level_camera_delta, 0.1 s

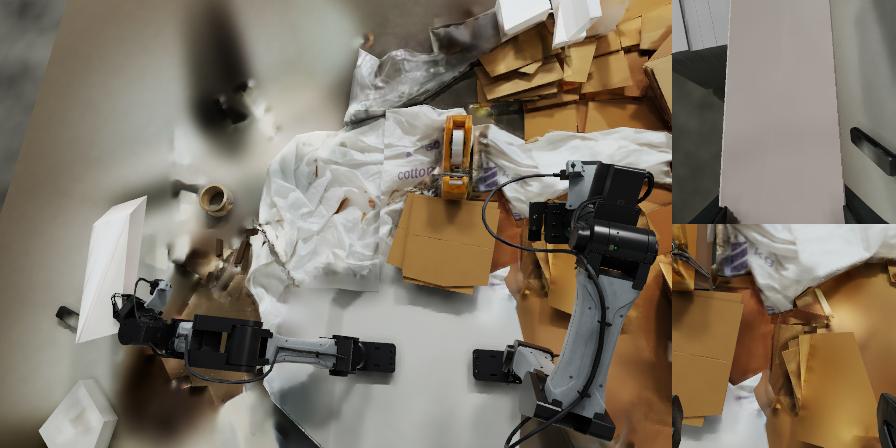R 238 790 244, 3 88 47, 100 0 -7, 98. L -773 929 141, -84 14 52, 5 98 -19, 42. Camera 1122, -22 93 30, 97 23 0

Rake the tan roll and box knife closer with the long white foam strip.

R500500500 L466508463499487498458
